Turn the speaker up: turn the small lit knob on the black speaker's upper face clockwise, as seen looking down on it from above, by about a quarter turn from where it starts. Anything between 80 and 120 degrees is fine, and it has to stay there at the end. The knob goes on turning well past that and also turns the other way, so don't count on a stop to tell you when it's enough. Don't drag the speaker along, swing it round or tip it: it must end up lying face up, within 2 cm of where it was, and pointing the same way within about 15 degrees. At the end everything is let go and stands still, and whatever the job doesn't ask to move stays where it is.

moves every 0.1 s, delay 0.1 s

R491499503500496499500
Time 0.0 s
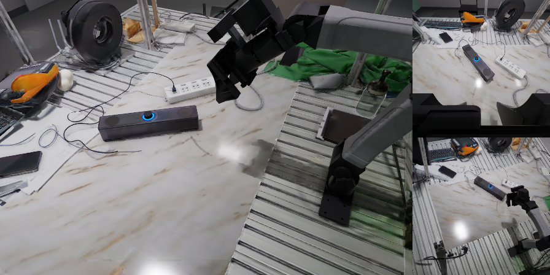C547 R509607390436569534545498589073

R483498506500493498500
R470502510499487495495
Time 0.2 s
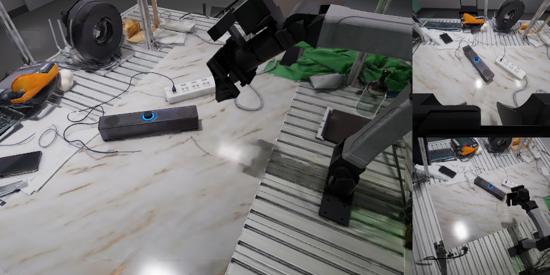C547 R506604390434567534544498590073

R464511513498483492495
R468514512498483492500
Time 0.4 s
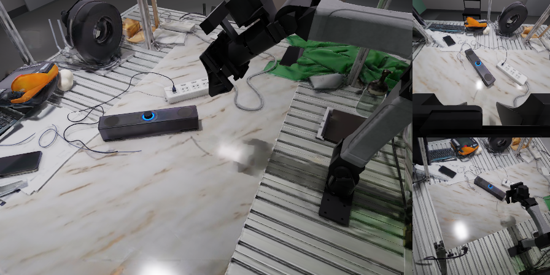C547 R500604393434569529538498592066

R468516511499481493500
R466515512499480495500
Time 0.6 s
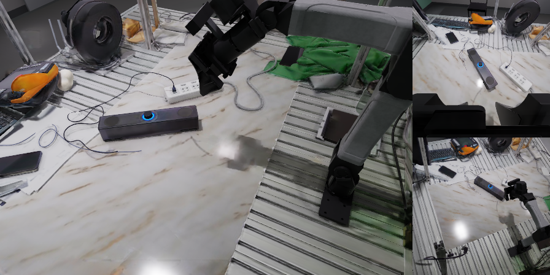C547 R496605395434572523531498595067

R467515512499481496500
R468522512499480495495
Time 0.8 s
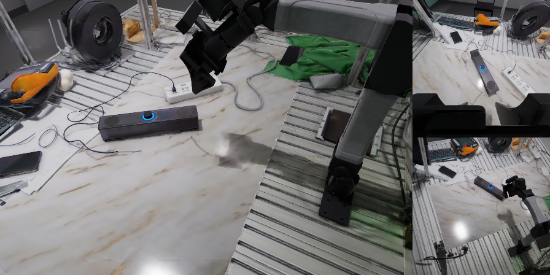C547 R489605398433572517522497597067

R467524513499480496495
R469524513499481497500
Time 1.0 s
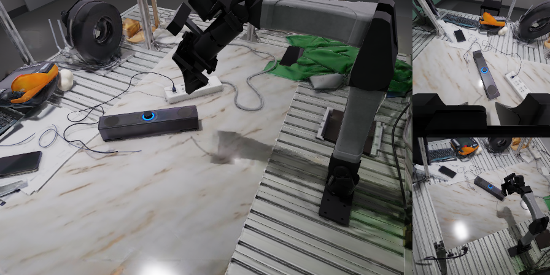C547 R484607400432573511514497599059

R470529513498481497500
R469531514498480498500
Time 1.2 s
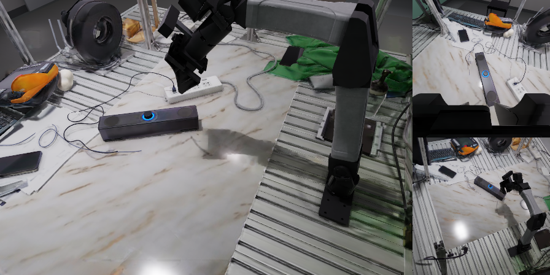C547 R479610402432573505505498600062

R471531513498481498500
R472535513498481499494
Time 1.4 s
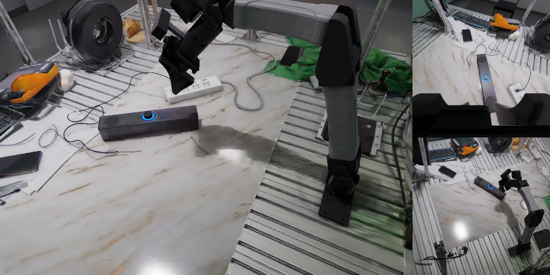C547 R474613405432573499497498600062

R472537513498481500494
R474537512498482501500
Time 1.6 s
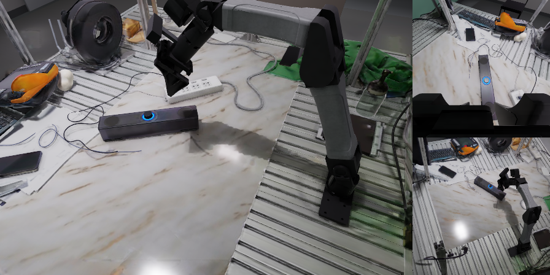C547 R469616407431572493489499599052

R478539511497483501500
R482538509497485501500
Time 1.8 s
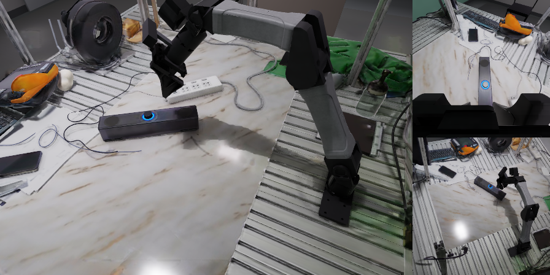C547 R465621409431572487481499598055

R484535507497486501500
R488532506497488500500
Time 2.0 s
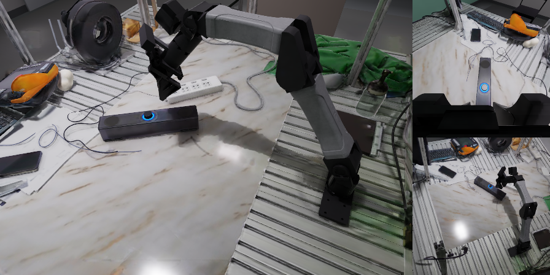C547 R462624411431570482475500597055

R490529505498490500500
R492527504498492500500
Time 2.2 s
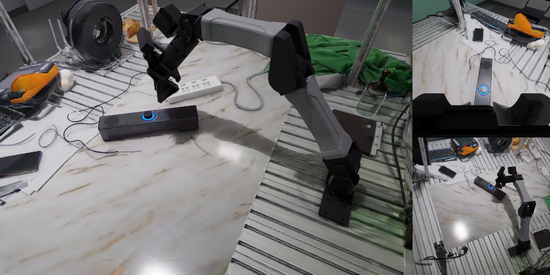C547 R460627412431569479471500596055

R495526503498493500500
R496526503498494499500
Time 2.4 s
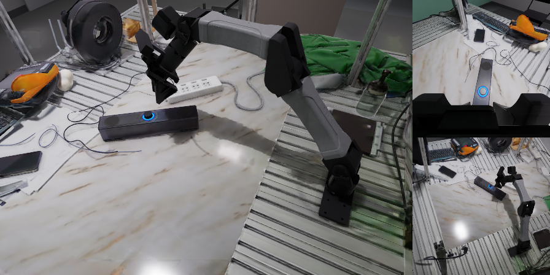C547 R459628412431568477468499595055

R497526504498494499500
R497527504498495499500
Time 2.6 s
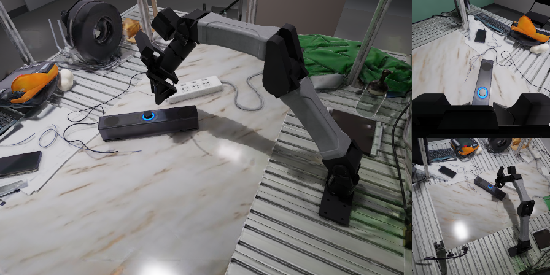C547 R458629413431568475466499594055

R498528503497495498500
R498526503497496498500
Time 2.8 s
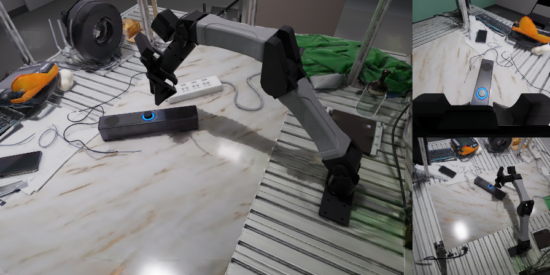C547 R457630413431567474464499593055

R499523502498497498500
R501521501498498497500
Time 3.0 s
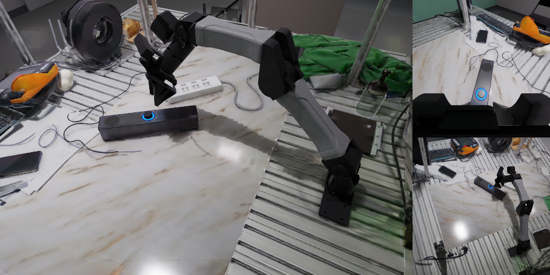C547 R457631413431567473463499593055

R502520501498498497500
R502520501498498497500
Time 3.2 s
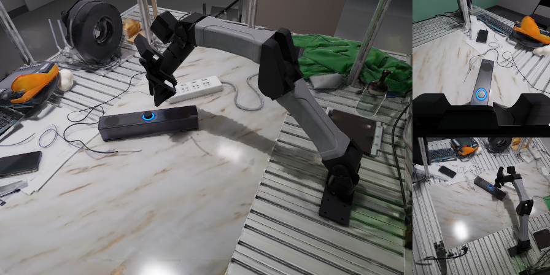C547 R456631413431567473463499593055

R502520501498499497500
R502519501498499497500
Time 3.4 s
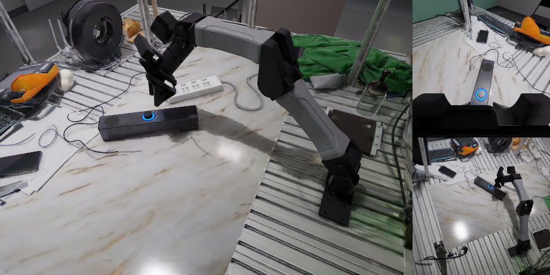C547 R456633413431567472462500592055

R502513500
R502507500
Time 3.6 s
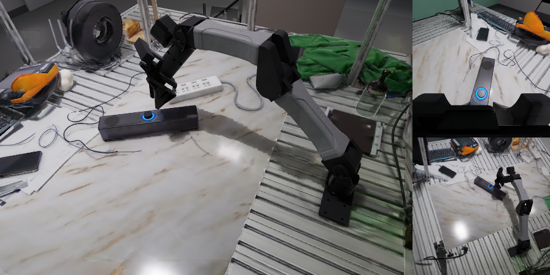C547 R457635414432568471462501592055

R502503499
R501502499
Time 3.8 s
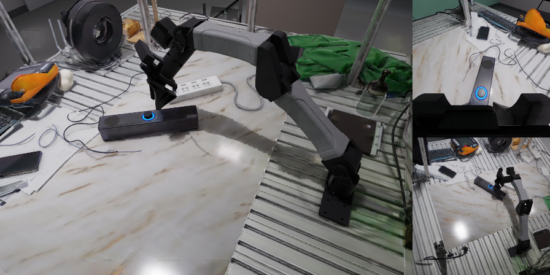C547 R457635414432568471461501592055

R501502499
R501502499
R501502499
R501502499
R501501499
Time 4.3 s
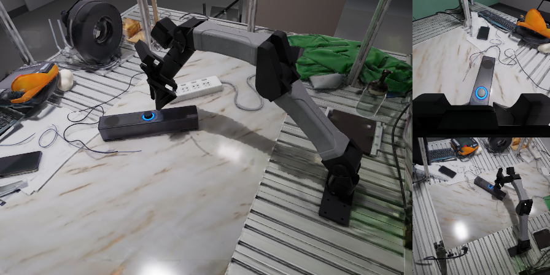C547 R457636414433568471461501592055

hold
hold
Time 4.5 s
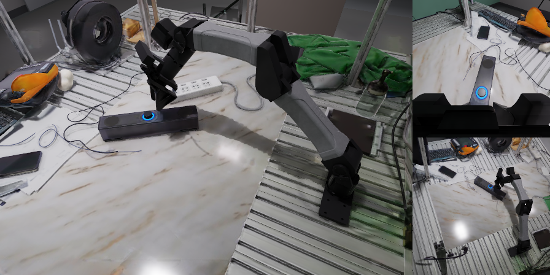C547 R457636414433568471461502592055

hold
R495505497
R491509495
R491509495
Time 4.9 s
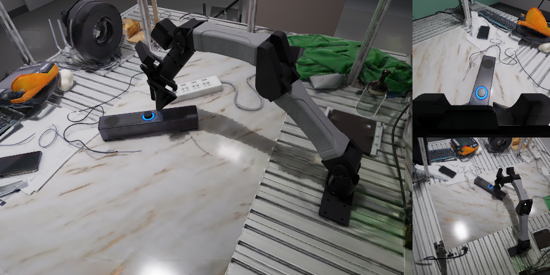C547 R456636414432567471461500592055

R492512494
R491515492
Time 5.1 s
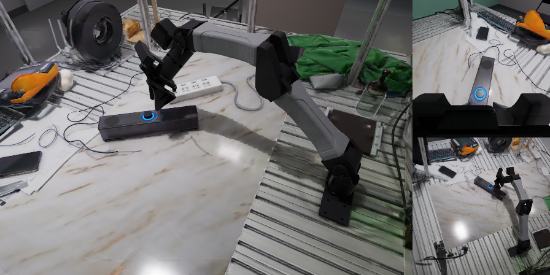C547 R455636415431567472461499592055

R490516491
R492515491499501497500
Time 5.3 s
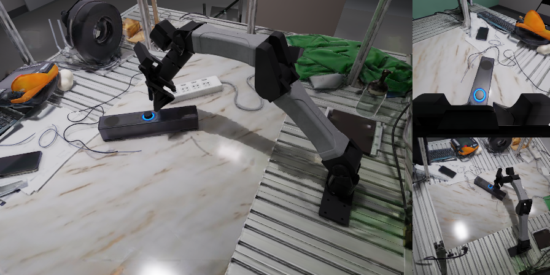C547 R454638414431567471461500592055

R492513493
R491511494
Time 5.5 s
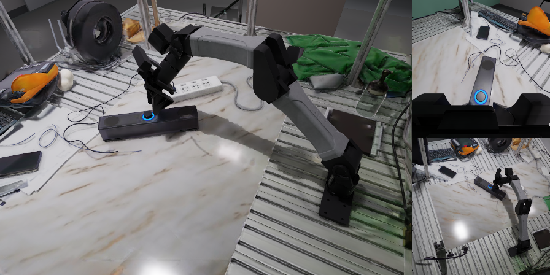C547 R453639413432567471461501592055

R492511495
R492512495
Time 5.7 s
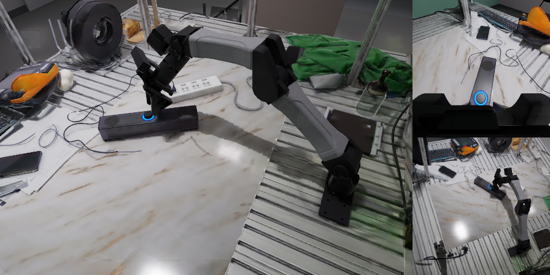C547 R453640412432567471461501592055

R492510495
R493505497
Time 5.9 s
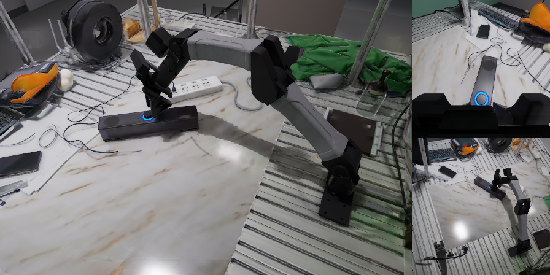C547 R452642412433568470461502592055

R494502497
R495501498
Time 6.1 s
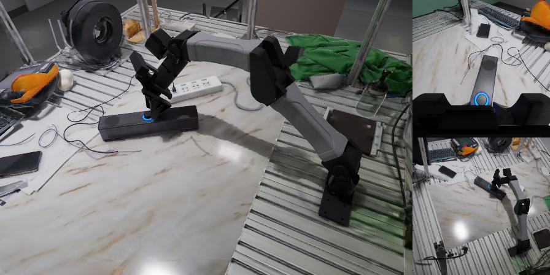C547 R452643412433568470461502592055

R495501498
R495501498
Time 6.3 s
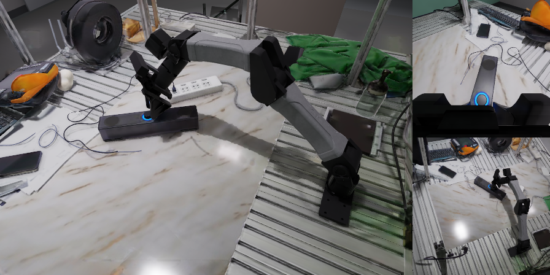C547 R452643412433568471462502592055

R495501498
R496500499
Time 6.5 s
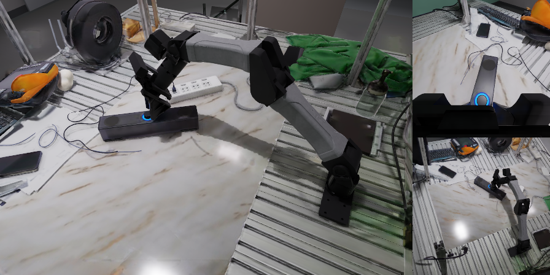C547 R452643411433568471462502592055

R497498501
R498495503
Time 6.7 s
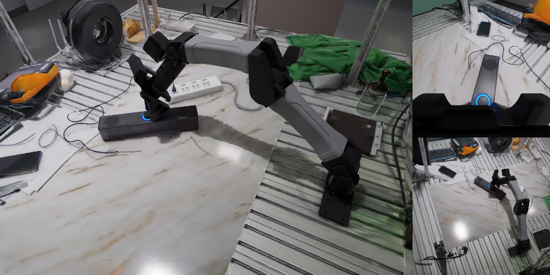C547 R451644411434569471462502592055

R498494502
R499496502
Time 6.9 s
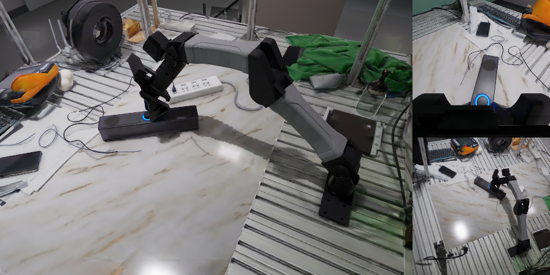C547 R451643411433569471462502593055

R500498501
hold
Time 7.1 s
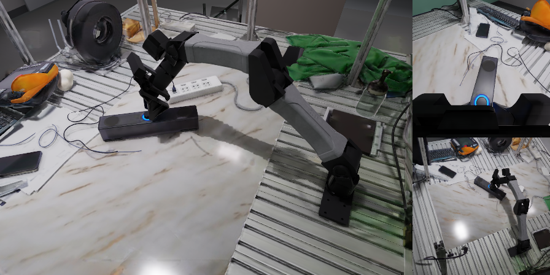C547 R451643411433568472462501593055

hold
hold
R501500500499500500464
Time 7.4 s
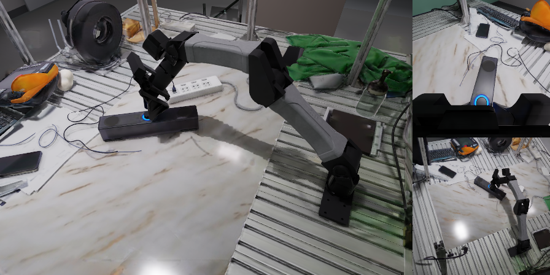C547 R451643411433568472462501593055

R500500500499500500464
R500499500499500500472
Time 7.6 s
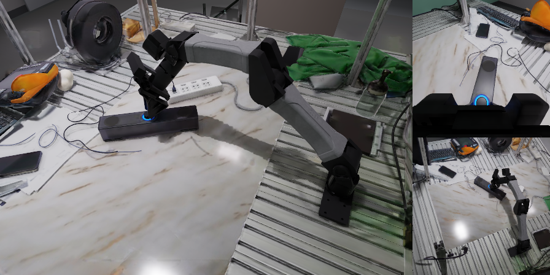C547 R451643411433568472462501593024

R500499500500500500490
R500499500500504500490
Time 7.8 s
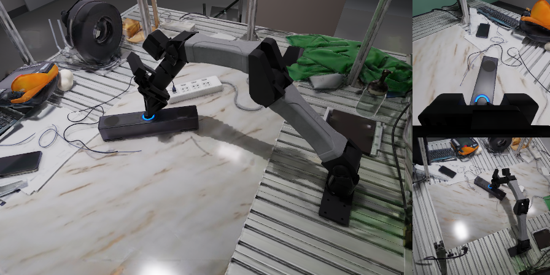C547 R451643411433568471462501593024

R500499500500508500490
R501500500500516500490
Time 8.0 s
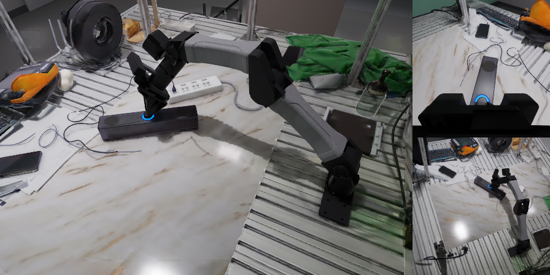C547 R450643411431567473465502594024

R504499498500522498490
R504500498501527497490
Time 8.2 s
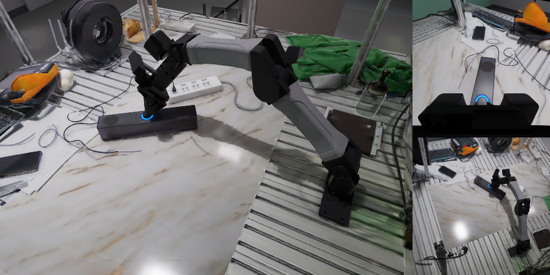C547 R450643411428566478473502596024

R505500498501529496490
R505500498501530496490
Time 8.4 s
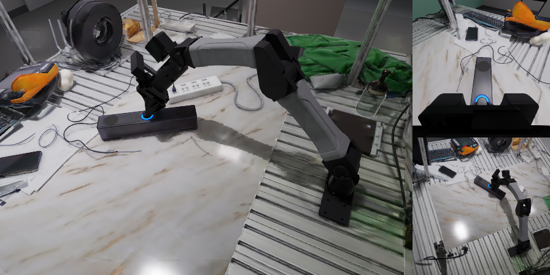C547 R450643411426566488486502599024

R505500498500531496490
R505500498500531497490
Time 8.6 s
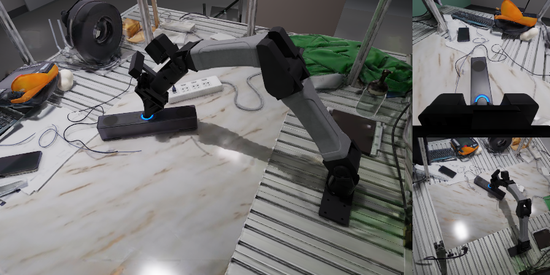C547 R450643411426567499500502600024

R505500498500532498490
R505500498500532498490
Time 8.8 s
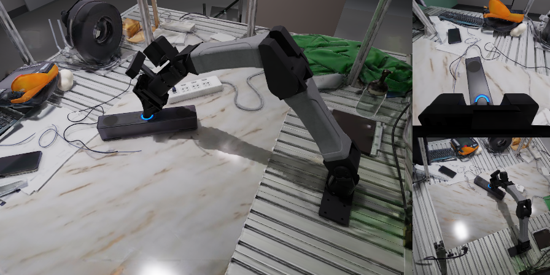C547 R450643411427567510515502599024

R505500499500532498490
R505501499500531499490
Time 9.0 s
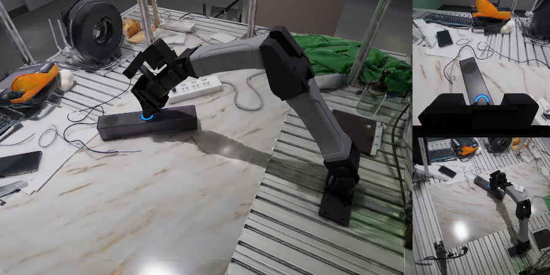C547 R450643411430568521530501595023

R505501499500531500490
R505501499501531500490
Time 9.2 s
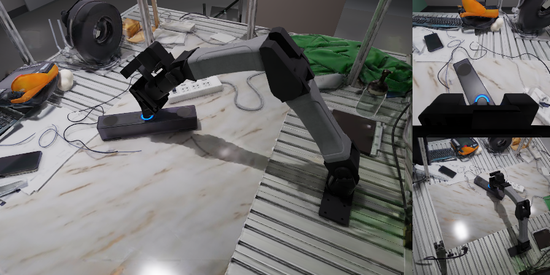C547 R449643411435569531544501590023

R505501499501531500490
R505501499501531500490
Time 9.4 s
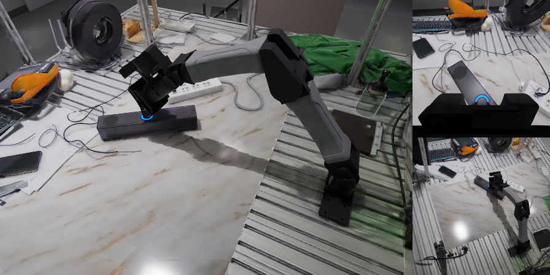C547 R449643411440568542557500582023

R505501500500531499490
R504501502500531500490
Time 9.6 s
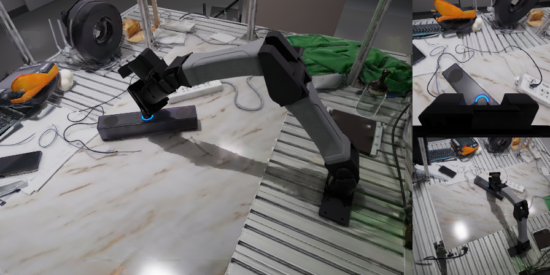C547 R450643410447569550568500573023

R503501502501531500490
R503501502501531500490
